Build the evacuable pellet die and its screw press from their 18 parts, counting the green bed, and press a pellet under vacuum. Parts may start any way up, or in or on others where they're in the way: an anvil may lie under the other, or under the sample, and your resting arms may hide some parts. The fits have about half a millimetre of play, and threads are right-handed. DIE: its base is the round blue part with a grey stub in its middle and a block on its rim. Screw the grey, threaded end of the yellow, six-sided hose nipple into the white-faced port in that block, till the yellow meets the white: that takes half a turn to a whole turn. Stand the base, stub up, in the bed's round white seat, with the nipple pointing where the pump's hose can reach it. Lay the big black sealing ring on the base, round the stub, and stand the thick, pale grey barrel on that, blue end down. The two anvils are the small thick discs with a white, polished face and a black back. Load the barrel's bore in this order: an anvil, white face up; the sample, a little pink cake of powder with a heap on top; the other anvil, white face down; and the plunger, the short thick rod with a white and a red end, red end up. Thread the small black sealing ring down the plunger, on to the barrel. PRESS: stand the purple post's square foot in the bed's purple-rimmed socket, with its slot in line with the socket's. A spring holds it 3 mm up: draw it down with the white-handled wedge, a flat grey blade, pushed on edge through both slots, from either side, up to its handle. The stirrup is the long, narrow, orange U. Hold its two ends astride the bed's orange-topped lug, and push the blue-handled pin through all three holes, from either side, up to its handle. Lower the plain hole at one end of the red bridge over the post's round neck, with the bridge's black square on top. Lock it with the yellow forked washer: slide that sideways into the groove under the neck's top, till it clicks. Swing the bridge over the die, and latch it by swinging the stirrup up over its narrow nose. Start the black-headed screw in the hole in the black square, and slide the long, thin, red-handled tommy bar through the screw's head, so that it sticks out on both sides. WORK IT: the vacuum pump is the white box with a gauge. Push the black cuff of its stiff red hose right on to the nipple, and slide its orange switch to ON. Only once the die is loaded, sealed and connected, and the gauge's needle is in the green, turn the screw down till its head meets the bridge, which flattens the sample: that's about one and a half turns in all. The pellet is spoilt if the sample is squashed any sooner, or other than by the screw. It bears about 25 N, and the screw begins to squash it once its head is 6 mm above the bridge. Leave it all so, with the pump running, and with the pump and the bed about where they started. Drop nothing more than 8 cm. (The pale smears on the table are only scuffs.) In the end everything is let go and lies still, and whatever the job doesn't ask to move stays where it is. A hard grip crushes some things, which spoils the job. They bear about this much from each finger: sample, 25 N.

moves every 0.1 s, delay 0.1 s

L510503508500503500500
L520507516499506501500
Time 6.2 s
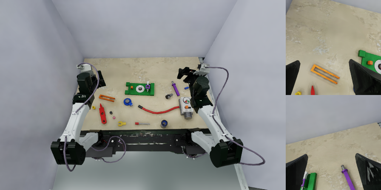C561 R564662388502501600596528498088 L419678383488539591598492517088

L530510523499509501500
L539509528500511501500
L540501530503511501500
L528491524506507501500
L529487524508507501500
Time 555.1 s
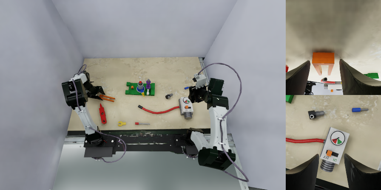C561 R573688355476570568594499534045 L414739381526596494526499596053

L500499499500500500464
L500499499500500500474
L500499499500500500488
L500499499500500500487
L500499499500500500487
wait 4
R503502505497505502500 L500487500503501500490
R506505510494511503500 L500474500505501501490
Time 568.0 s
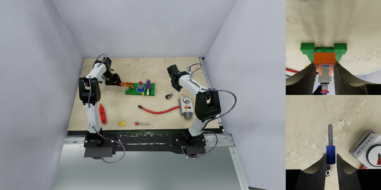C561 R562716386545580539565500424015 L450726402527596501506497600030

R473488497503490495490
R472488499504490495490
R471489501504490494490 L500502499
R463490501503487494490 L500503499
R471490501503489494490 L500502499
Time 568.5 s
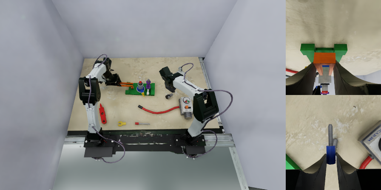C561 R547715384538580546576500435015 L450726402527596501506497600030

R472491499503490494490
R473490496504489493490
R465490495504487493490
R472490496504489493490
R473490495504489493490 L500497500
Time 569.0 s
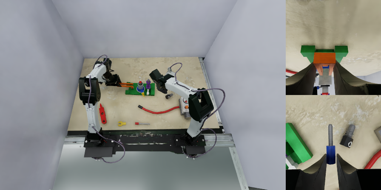C561 R531715382531580551586499449015 L450727401527596501506498600030

R474490495505490493490 L500496501
R468490492505488493490 L500495501
R473490493505489494490 L501495500
R474490491505489494490 L500495500
R475490490505489494490 L501495500
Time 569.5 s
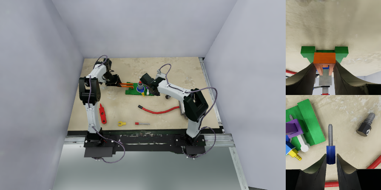C561 R519716378525580555592498461015 L450728401527596501506497600030

R468490488506488494490 L500495500
R474491490505490494490 L500495500
R473493491505490494490 L500495500
R474494493506490494490 L501494501
R467496491506489494490 L500494501
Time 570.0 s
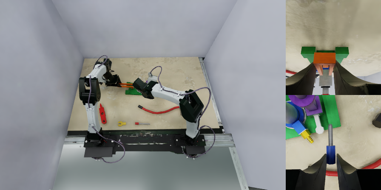C561 R507716373519579558596497473015 L450728401527596501506498600030

R474495492506490495490 L501494501
R471498496506491495490 L501495501
R471500501507492496490 L500495501
R463502504507492497490 L500495501
R472501502507493497490 L501494501
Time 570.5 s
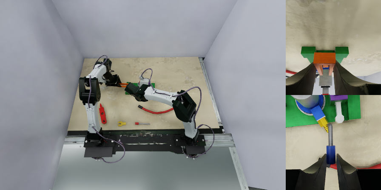C561 R494720369514579560599494485015 L450728401527596501506497600030

R470503504507493497490 L500495501
R470504509508494498490 L500495501
R464506512508494499490 L501495501
R464512510508494498490 L501495501
R467511508508494498490 L500495501
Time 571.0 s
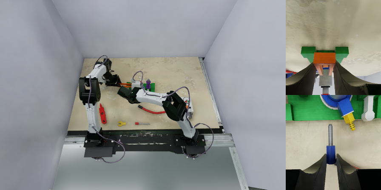C561 R481728369510579561599493492015 L450728401527596501506497600030

R475504507508495499490 L500495501
R480499513508497500490 L501494501
R484495517509498501490 L501494501
R486492518509499502490 L500495501
R493492519509500501490 L500495501
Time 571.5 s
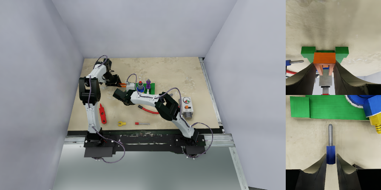C561 R473734371507578562600493497015 L450728401527596501506497600030

R498490520508501501490 L500495501
R498488521508501501490 L501495501
R499487522509501501490 L501495501
R499487522508501501490 L500495501
R500488518508501501490 L500495501
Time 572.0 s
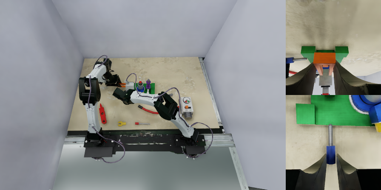C561 R473734374506577563600495497015 L450727401527596501506497600030

R499488517508501501490 L501496501
R499489515508501501490 L500496501
R500489515507501500490 L500496500
R501490515507501500490 L500496500
R502490513507501499490 L501496500
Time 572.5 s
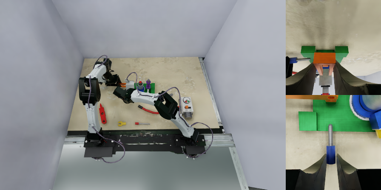C561 R472734376505577564600496496015 L450727401527596501506497600030

R501489512507501500490 L500497500
R500489510507501500490 L501497500
R500489510506501499490 L501497500
R501489509506501499490 L501497500
R501489509506501499490 L500497500
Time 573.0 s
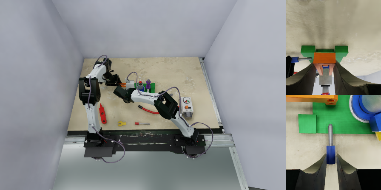C561 R472734377505576564600497496015 L450727401527596501506497600030

R502489509506501499490 L500497500
R502489508506501499490 L500497500
R502489509506501499490 L500497500
R502489508506501499490 L500497500
R502489509506501499490 L501498500
R502489509506501499490
R502489509506501499490
R502489508506501499490
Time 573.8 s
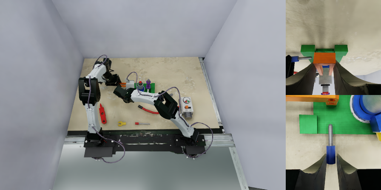C561 R472734377505576565600497496016 L450727402527596502506496600030

R502489508506501499490
R502489508506501499490
R502490508506501499490
R502490508505501499490
R501490507505501499490
R501490507505501499490
R501490507505501499490
R502491507505501499490
R502491507505501499490
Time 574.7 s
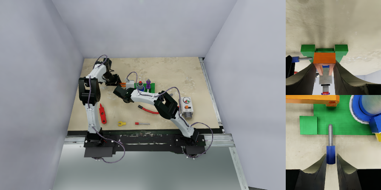C561 R472734377505575565600497496016 L450727401527596502507496600030

R501491506505500499490
R501492505504500500490
R501492505504500500490
R501493505503501500490
R501493504503501500490
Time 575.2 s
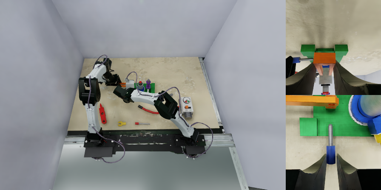C561 R472734378506575566600496496016 L450727401527596502507496600030

R501493504503501500490
R501493504503501500490
R501493504503501500490
R501493504503501500490
R501493504503501500490
R500494503
R500494502
R499495502
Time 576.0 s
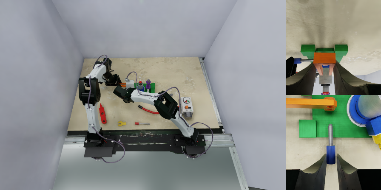C561 R473733379507574567600495495016 L450727401527596502507496600030

R499495502
R499495501
R499495501
R499495501 L499502499499500500490
R498495501 L498503499
R499495501 L498504498
R499495501 L497505498498500501490
R498495501 L498505498
R498495501 L498505498
R498495501 L498505499
R498495501 L498505500
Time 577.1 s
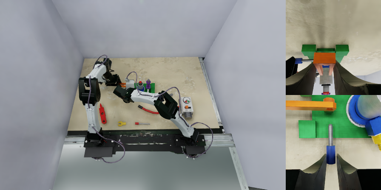C561 R473733379507573568600495495016 L450727401527596501507497600030

R498495501 L498505500
R498495501 L498505500
R499496501 L498505500
R499496501 L498505500
R499497501 L498505500
R499497500 L498505500
R499497500 L498505500
R499497500 L498505500
R499497501 L498505500
R499497501 L498505500
R499497500 L498505500
R499497500 L498505500
R500497500 L498505500
R500497500 L498505500
R500497500 L498504500
R499497500 L499504500
R499497500 L499504500
R499497500 L499504500
R500497501 L499505500
R500497501 L499505500
R500497500 L499505500
R500497500 L499505500
R499497500 L499505500
R499497500 L499504500
R500497500 L499503500
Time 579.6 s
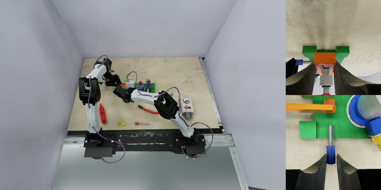C561 R473733379507573568600495495016 L450728401526597500507498600030

R500497500
R500497500
R500497500
R499497500
R500497500
R500497500
R500497500
R500498500
R500497500
R500498500
R500498500
R500498500 L500502500
R500498500 L499504500499500500490
R500498500 L499505500
R500498500 L499507500
R500498500 L500507500
R500498500 L500507500498500500490
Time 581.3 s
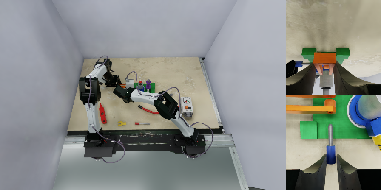C561 R472733379507573568600496495016 L450729401526597500507498600030

R500498500 L500506500
R500498500 L500504500
R500498500 L500502500
hold
hold
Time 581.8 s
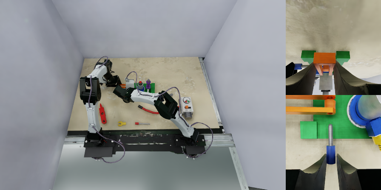C561 R472733379507573568600496495016 L450731401526597499507499600030

hold
hold
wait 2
L500498500
L500497500
L500498500
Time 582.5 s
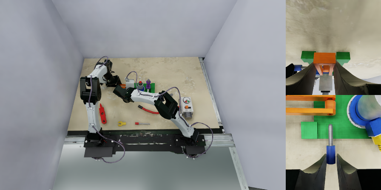C561 R472732379506573568600496495016 L450731401526597498507500600030

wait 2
L500501500
L500504500499500500490
L500506500
L500508500
L500506500
L500505500499500500490
L500504500
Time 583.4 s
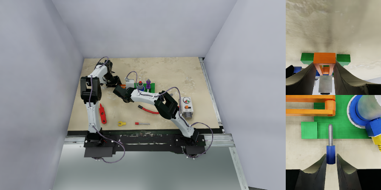C561 R472732379506573568600496495016 L450732401526597497506501600030

L500504500
L500502500
hold
hold
L500501500
L500502500
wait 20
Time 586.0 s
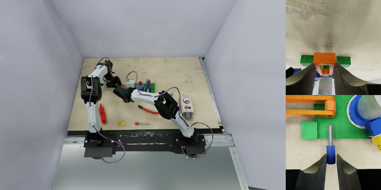C561 R473732379507573568600496495016 L450734401526597496507502600030

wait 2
R500500503500500501490
R500500505501501501490
R500500507
R499500508502501502490
R498499508502501503490
R497499507502501503490
R497500505
R498500504
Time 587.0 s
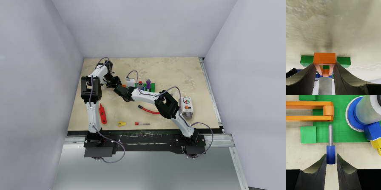C561 R473732381507572569600497493016 L450734401526597496507502600030

R497500503
R497500503
R497501503
R498500503
R498501503
R497500503
R497501502
R497500502
R497501502
R498500502
R498501502
R498501502
R497501502
R498501502
R498501502
R498501502
R498501502
R498501502
R498501502
R499501501
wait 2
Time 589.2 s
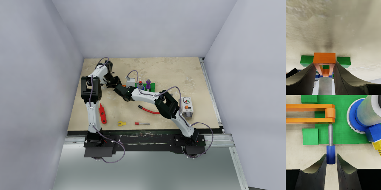C561 R472731382505572569600499493016 L450734401526597496507502600030

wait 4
R501502500
R501503501
R501503500
R501503500
R501503500
R501503500
R501503499
R501503499
R501503499
R501503499
R501503499
R501503499
R501503499
R501503499
R501503499
R501503500
R501503500
R501502499
R501503500
R501503500
R501503499
R501503500
R501503500
R501503499
R501503500
R501503500
R501503499
R501503499
R501503500
R501503500
R501503500
R501503500
R501503499
R501503499
R501502499
R501502500
R500502500
R501503500500500500490
R501503500
R501503500
hold
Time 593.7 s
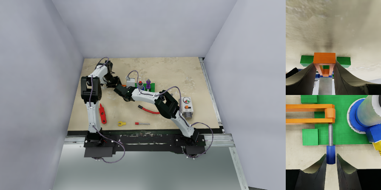C561 R472732382505572570600499493016 L450734401526597496507502600030

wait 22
R500499500
R499499501
R499499501
hold
hold
hold
hold
hold
hold
hold
hold
hold
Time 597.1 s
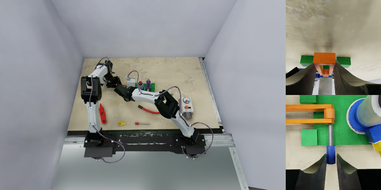C561 R473732382506572570600499493016 L450734401526597496507502600030

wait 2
R500502499
R501502499
R501502499
R501502499
hold
R500502499
R500502499
R501502501500500501490
R501502503
R500502504
R500502505
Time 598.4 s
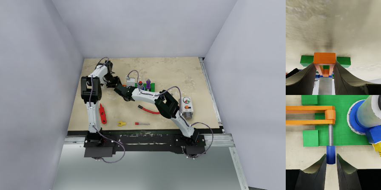C561 R472731383505571570600500493016 L450734401526597496507502600030

R500502504
R500502504
R500502504
R500502504
R500502504
R500502504
R500502504
R500502504
R499502503
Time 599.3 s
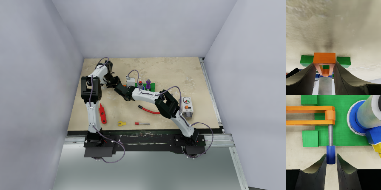C561 R473731384505572569600500493016 L450734401526596496506502600030

R499502501
R499502498 L498501501
R498502496 L498501501
R499502496 L498501501
R499502496 L498501501
R499502496 L498501501
R499502496
R498502496
R499502496
R499502497
R499502497
R499502497
R499502497
R500502497
R499502499500500500490
R500502501
R500502503500500501490
R499502503
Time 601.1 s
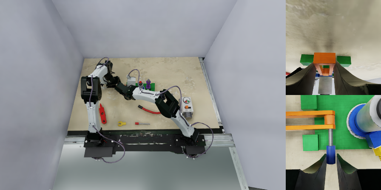C561 R473732385504572570600502492016 L451734401527596496506502600030

R499502503
R499501503500500502490
R500501502
hold
hold
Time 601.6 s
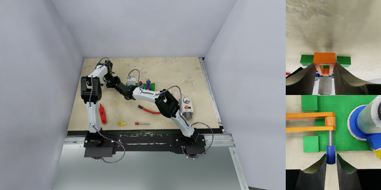C561 R472732386504571570600502492016 L450734401526596496506502600030

hold
hold
hold
hold
hold
hold
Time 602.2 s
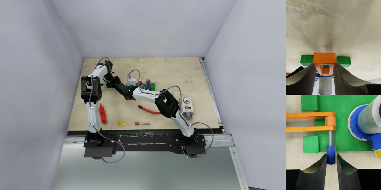C561 R472732386504571570600503492016 L450734401526596496507502600030

hold
hold
hold
hold
R500498500
hold
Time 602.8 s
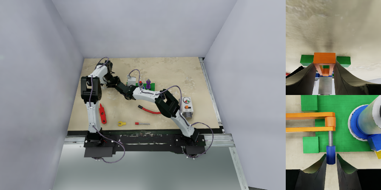C561 R472733386503571570600504492016 L450734401526596496507502600030

R500498498
R500498498
R500498497
R500498496
R500499496
R500498496
R500498501
R501498505500500500490
R501498509499500502490
R501498512
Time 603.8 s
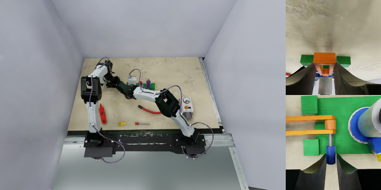C561 R472732387502572570600505492016 L450734401526596496507502600030

R501498512
R501498513500500502490
R501497515
R501497515501501502490
R501497517502501503490
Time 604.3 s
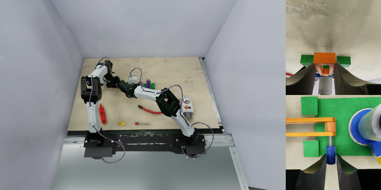C561 R473733388499574567600507494016 L450734401526596496507502600030

R501497519502502503490
R501496520503502503490
R501496521503502503490
R501496521504502503490
R501496521504503502490
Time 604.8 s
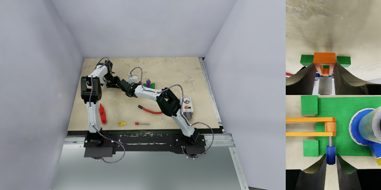C561 R473733388498576565600508495015 L450734401526596496507502600030

R501496521505503502490
R501496521505503502490
R501496521505503502490
R501496521505503502490
R501496521506503502490
R501496521506503502490
R501496521506504502490
R501496521506504502490
R501496521506504502490
R501496521506504502490
R501496521506504502490
R500500500500500500490
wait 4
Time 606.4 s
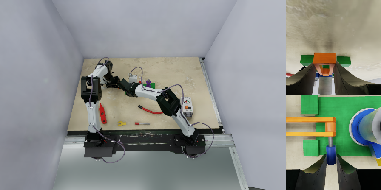C561 R473733388497576565600508495015 L450734401526596496507502600030

R500500500
hold
hold
hold
hold
hold
hold
R500499504501501501490
R500499509
R500498512502502502490
R500497515503502503490
R500497516503502503490
R500497518504502503490
R500496521504503504490
R501496522505503504490
R501496523505503504490
R501496524505503504490
R501495526506504505490
R501495526506504505490
R501495526506504504490
R501495525506504504490
R500495525506504504490
R501495525506504504490
R501495526506504504490
R501495525506504504490
R501495525506504504490
R501495525506504504490
R500495525506504504490
R501495525506504504490
R501495525506504504490
R501495525506504504490
R500500500500500500490
hold
hold
hold
hold
R500500500
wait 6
R500499505
R500499509502501502490
R500498513502502502490
R500497516503502503490
R500497517503502503490
R500497520504503504490
R501496523504503504490
R501496525504503504490
R501495526505503505490
R501495527505504505490
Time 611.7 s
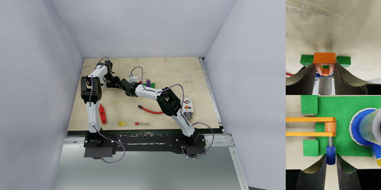C561 R473733388496577564599509496015 L450734401526596496507502600030

R501495528506504505490
R501495528506504505490
R501495528506504505490
R501495528506504505490
R501495528506504504490
R501495528506504504490
R501495528506504504490
R501495528506504504490
R501495528506504504490
R501495528506504504490
R501495528506504504490
R501495528506504504490
R501495528506504504490
R501495528506504504490
R500500500500500500490
hold
hold
R501500502
R501500501
R500500500
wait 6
R500499505501500501490
R500499510502501502490
R500498514502502503490
R500497518503502503490
R500497518503502503490
R500497521503503504490
R500496524504503505490
R500496525504503505490
R501496527505503505490
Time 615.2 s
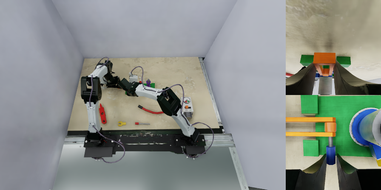C561 R473733388495578563599510496015 L450734401526596496507502600030

R501495529505504505490
R501495530506504505490
R501495531506504505490
R501495531506504505490
R501495531506504505490
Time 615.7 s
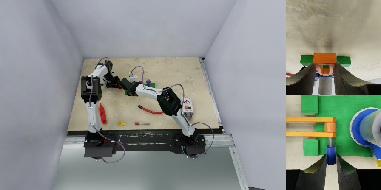C561 R473733388494578562599510496015 L450734401526596496507502600030

R501495531507504505490
R501495531507504504490
R501495531507504504490
R501495531507504504490
R501495531507504504490
R501495531507504504490
R501495531507504504490
R501495531507504504490
R501495531507504504490
R501495531507504504490
R501494531507504504490
R500500500500500500490
hold
hold
R501500502
hold
R500500501
R500500500
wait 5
R500499501503501497490
R500497501505502494490
R500496502507502493490
R500495502509503491490
R502494504509504490490
R502494504509504490490
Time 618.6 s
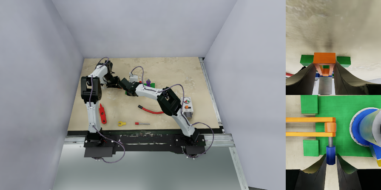C561 R473733388496577564599509495016 L450734401526596496507502600030

R502494504508503490490
R501493504508503491490
R502493504507502492490
R501493504507502492490
R501494503506502493490
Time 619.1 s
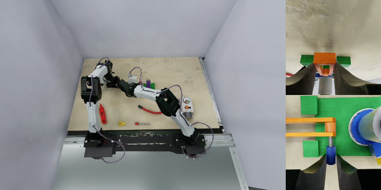C561 R473733388500575566600505494016 L450734401526596496507502600030

R501493503506502493490
R501493503506502494490
R501494503505501495490
R501494503505501495490
R501494503505501495490
R501494503505501494490
R501494503505501495490
R501494504505502495490
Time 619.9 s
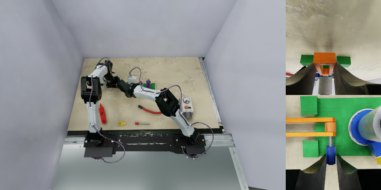C561 R473733388502574567600504493016 L450734401526596496507502600030

R501494503504501495490
R501494503504501495490
R501494503504501496490
R501494503504501496490
R501494503504501496490
R501494503504501496490
R501494503504501496490
R501494503504501496490
R501494503504501496490
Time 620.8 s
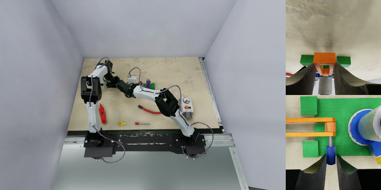C561 R473733388503573568600502493016 L450734401526596496507502600030

R501494504503501497490
R501494503503501498490
R501495503
R501495503
R501495503
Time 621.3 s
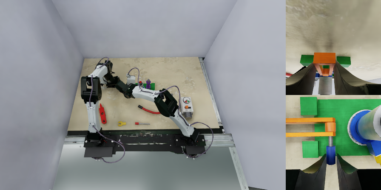C561 R473733388505572569600500493016 L450734401526596496507502600030

R501495503
R501495503
R501495503
R501495503
R500495503
R500495503
R500496503
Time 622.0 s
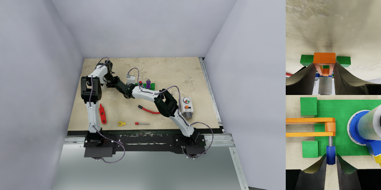C561 R473732388506572570600499493015 L450734401526596496507502600030

R500496503
R500495504
R500495506
R500495507
R501494508
R501494509
R500494510
R500494511
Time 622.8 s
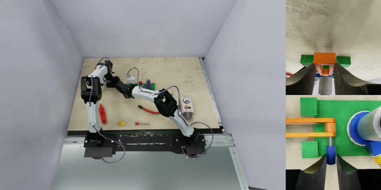C561 R473732388506572570600497494015 L450734401526596496507502600030

R500494512501501503490
R500494512501501504490
R500494511501501504490
R500494511501502504490
R500494511501502504490
